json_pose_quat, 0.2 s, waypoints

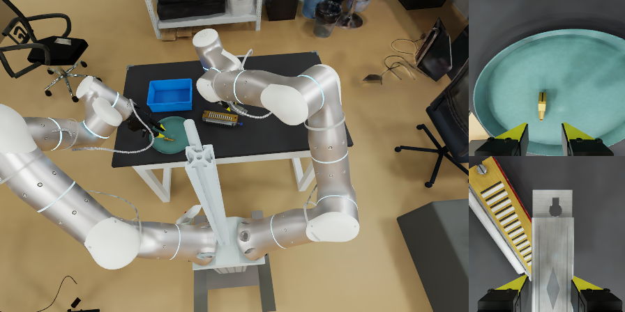R 616 -71 113, -7 -22 -97, 70 -70 11, 38. L 517 281 67, -6 -55 -84, 99 -12 1, 30. Camera -173 -29 1036, 48 -3 -88, -9 -100 -2
{"right": {"position": [0.616, -0.071, 0.113], "rotation": [0.091, 0.920, 0.374, -0.073], "gripper": 0.038}, "left": {"position": [0.517, 0.281, 0.067], "rotation": [0.195, 0.719, 0.634, -0.210], "gripper": 0.030}}

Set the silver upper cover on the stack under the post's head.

{"right": {"position": [0.619, -0.038, 0.115], "rotation": [0.093, 0.898, 0.422, -0.082], "gripper": 0.000}, "left": {"rotation": [0.195, 0.719, 0.633, -0.210], "gripper": 0.029}}
